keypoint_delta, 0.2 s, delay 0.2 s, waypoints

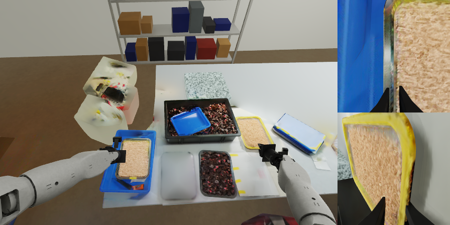R 540 894 510, -4 58 81, 3 81 -58, 21. L -287 879 438, -3 91 41, 100 2 2, 12. Base. Camera 915, -1 75 66, 100 1 0

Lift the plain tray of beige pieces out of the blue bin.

R502478473501498503501505497 L503450498491499502514500502
